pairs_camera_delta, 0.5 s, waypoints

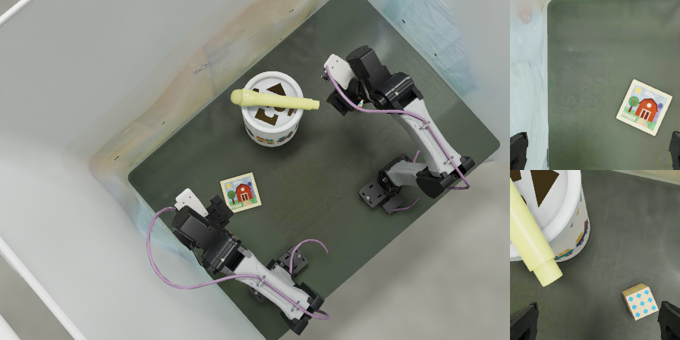R 217 -218 1202, -39 -17 91, 58 -81 10, 74. L -144 114 1162, -31 -25 92, 76 -65 8, 90. Camera 1480, 0 -10 -99

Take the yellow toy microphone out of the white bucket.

R: position x=-72 y=+13 z=-2 rotation rx=+0.8 ry=-2.8 rz=-18.1 grip=-10
